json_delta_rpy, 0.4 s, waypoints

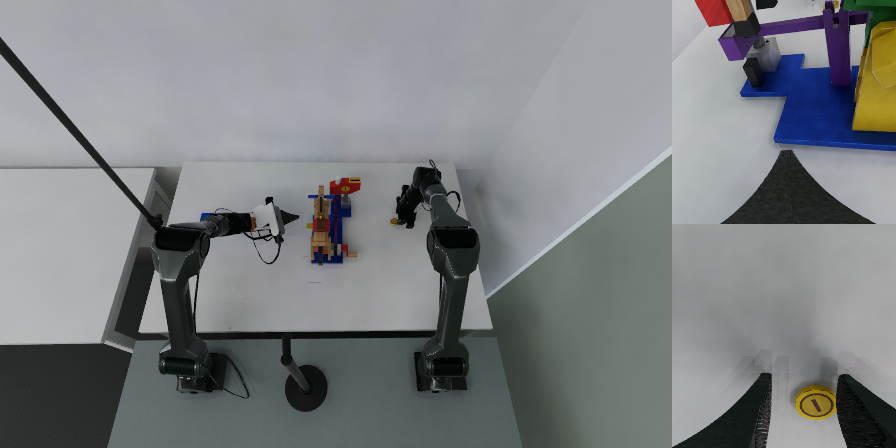R 461 -258 21, 5 14 -99, -100 -1 -5, 39. L 433 82 53, 36 -84 -41, -93 -28 -24, 0. Camera -120 -36 980, 50 -1 -87, 0 -100 1

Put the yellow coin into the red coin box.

{"right": {"position": {"x": -7.0, "y": 8.6, "z": 6.4}, "rotation": {"roll": -0.8, "pitch": 2.6, "yaw": -3.0}, "grip": 0.41}, "left": {"position": {"x": -0.4, "y": 0.6, "z": 0.0}, "rotation": {"roll": -0.2, "pitch": 0.2, "yaw": -0.3}}}
